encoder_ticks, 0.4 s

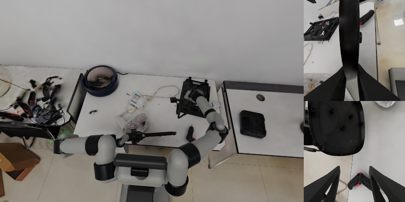R joints -62 44 -63 -73 16 15 -98, 419 -203 238, -53 37 -77, 84 11 -53, 50. L joints -31 66 -81 -118 0 -14 0, 284 17 158, 32 -85 -42, -91 -15 -39, 17. Camera -121 -34 1284, 52 2 -85, 7 -100 2
1341,2552,1336,1219,2229,2219,930,50,1697,2802,1123,709,2046,1887,2052,17

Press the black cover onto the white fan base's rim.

1344,2463,1349,1313,2207,2083,946,59,1769,2837,1123,739,2166,1800,2077,0
